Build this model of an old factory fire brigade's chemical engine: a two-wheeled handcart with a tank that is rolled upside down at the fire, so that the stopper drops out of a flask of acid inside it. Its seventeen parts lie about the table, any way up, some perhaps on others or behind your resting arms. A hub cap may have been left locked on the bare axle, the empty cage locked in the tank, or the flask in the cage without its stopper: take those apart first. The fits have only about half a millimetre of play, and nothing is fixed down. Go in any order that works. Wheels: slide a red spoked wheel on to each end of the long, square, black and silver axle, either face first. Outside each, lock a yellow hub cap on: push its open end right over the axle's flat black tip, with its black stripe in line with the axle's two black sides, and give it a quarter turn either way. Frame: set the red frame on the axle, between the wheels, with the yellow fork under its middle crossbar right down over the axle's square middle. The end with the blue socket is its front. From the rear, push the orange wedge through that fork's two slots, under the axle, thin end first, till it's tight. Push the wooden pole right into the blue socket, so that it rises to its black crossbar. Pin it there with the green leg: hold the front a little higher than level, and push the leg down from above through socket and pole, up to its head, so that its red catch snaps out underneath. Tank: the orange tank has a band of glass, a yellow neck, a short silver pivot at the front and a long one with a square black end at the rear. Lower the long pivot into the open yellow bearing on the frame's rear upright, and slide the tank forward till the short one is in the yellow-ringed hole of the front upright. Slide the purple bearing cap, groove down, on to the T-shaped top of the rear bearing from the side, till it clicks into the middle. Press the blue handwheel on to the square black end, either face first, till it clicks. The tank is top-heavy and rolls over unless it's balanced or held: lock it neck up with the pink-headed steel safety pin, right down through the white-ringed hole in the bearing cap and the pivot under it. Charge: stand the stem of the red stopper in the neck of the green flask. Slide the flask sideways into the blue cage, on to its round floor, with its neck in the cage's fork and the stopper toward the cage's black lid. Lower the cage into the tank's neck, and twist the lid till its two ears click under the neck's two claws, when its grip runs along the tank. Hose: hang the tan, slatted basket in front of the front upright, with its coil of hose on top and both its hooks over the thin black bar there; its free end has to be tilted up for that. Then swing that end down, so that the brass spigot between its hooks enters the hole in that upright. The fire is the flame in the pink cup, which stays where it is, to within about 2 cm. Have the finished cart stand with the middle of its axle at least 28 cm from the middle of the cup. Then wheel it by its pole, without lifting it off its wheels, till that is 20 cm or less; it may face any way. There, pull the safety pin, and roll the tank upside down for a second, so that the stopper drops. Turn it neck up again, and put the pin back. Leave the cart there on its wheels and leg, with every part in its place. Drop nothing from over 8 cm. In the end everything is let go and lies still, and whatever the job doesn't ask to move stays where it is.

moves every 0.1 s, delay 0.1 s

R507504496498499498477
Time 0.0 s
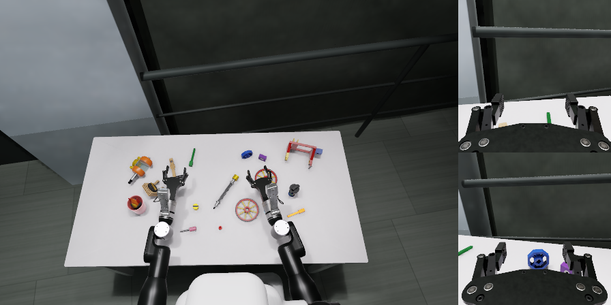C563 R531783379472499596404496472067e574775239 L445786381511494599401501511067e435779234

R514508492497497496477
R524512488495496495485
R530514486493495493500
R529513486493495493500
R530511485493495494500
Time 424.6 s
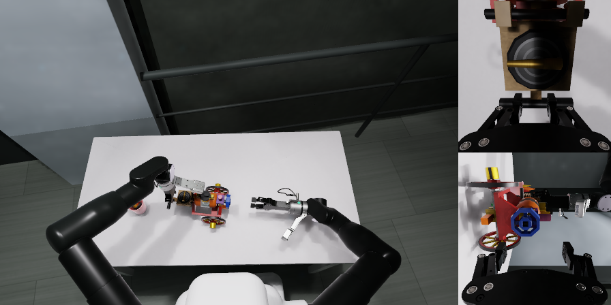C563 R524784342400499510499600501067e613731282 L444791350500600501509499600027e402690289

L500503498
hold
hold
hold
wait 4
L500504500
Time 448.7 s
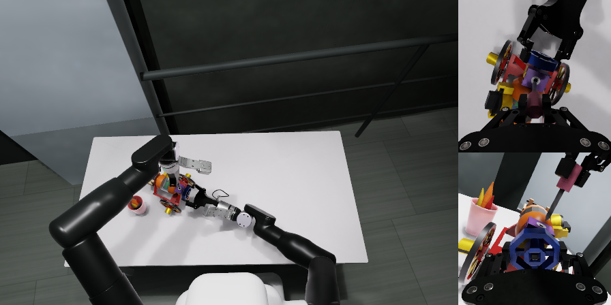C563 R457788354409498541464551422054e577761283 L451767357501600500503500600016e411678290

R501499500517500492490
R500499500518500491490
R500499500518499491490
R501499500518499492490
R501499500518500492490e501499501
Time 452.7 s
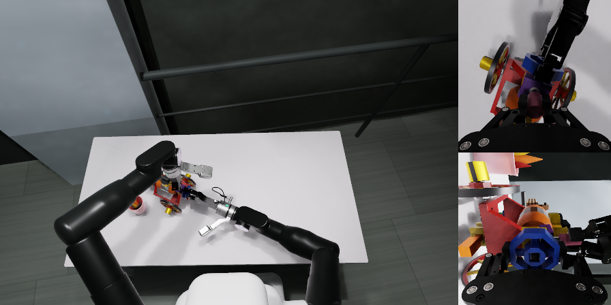C563 R457788354408499540499600499054e579755289 L451777357501600500503500600016e411682292

L499509499
L500509499
L499506499
L499503499
L499502499
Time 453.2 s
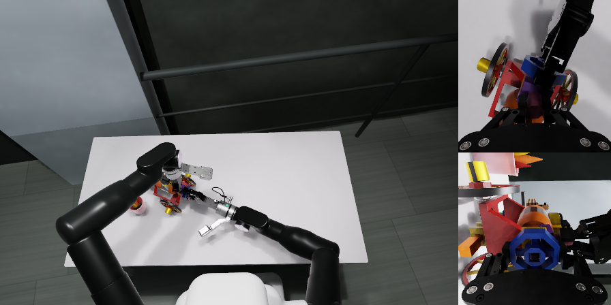C563 R457788354408499540499600499054e579755289 L451780357501600500503500600016e411684293

L499502499
L499502499
L500502499
L500502499
L500502499
L500501499
L500499499
R500501500500500500515 L500499499499500500514
R500501500500500500515 L500500500499500500513
R501501500500501500511 L500500500500500500510
R502502500
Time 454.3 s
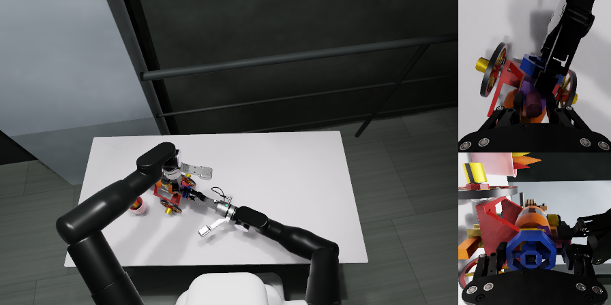C563 R456787354408498540498600500067e579755289 L451780356501600499503501600027e411684293

R501503499
R502504500 L500498501
R501503500
R501502500
hold
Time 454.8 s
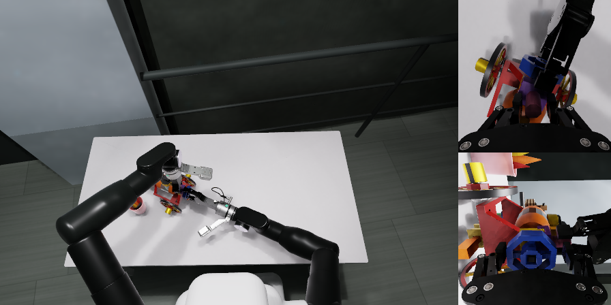C563 R457787354409498540498600499067e580755289 L451780356501600500503500600027e411683293

hold
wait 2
R506500497 L500493500
R513500494 L500486500
R520501491 L500478501
R523500489 L500474501
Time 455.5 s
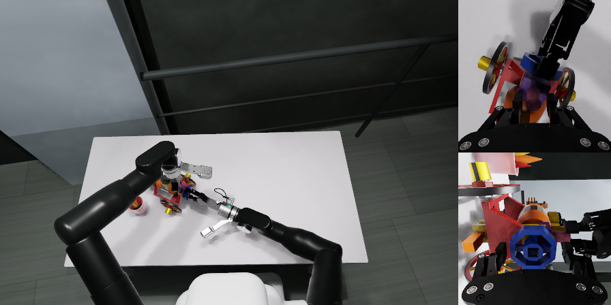C563 R460788353409499541498600499067e583755288 L451776356501600500503500600027e411682292

R528499486 L501470501
R532497484 L501468501
R526497488 L502475502
R526495488 L502476502
R526492486 L501477500
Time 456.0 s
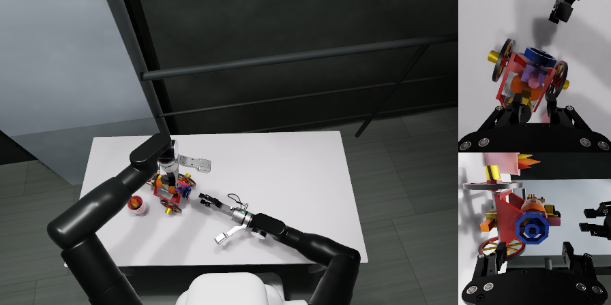C563 R475786346409499540498600499067e596751282 L451762356501600499502501600027e411676289

R526493488 L501477502
R518495492 L501484502
R514495493 L501489501
R512494493 L501491500e507490497
R511494494 L502492500e507490497
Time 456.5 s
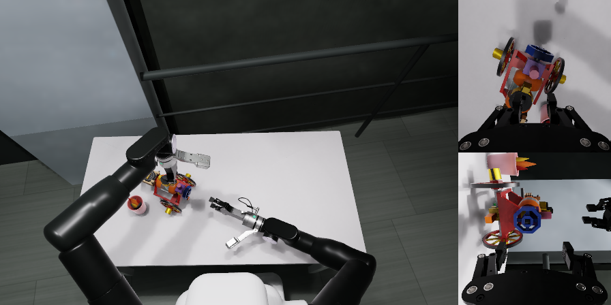C563 R485784342409499541499600499067e604747278 L452755356502600499503501600027e412672287

R509495496 L498493502
R507495497 L499495501
R506495497 L500495500
R506495497 L500495499
R506496497 L500496500
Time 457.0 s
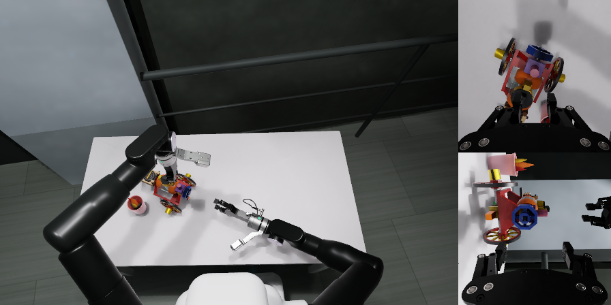C563 R489783340409499541499600499067e608745276 L451752357501600500502500600027e413670287

R506496497 L500496500
R503497498 L500498500
R501498500
R499498500
R499498500
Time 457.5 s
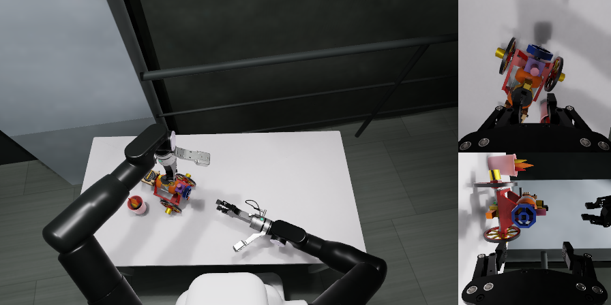C563 R490782339409499540499600499067e609744275 L451751357501600500502500600027e413669286

R500498500
R500498500
hold
hold
hold
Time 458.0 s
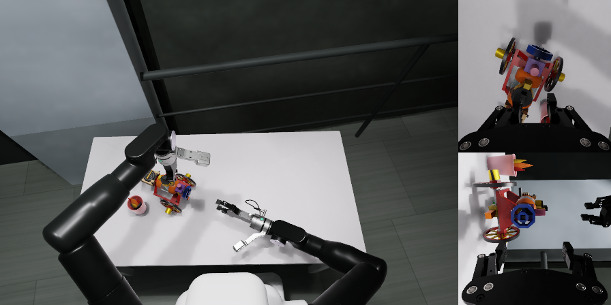C563 R490782339409499540499600499067e609744275 L451751357501600500503500600027e414669286

hold
hold
hold
hold
hold
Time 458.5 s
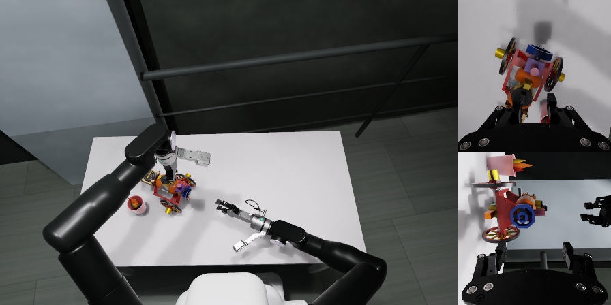C563 R490782339409499540498600499067e609744275 L451751357501600500503500600027e414669286

done
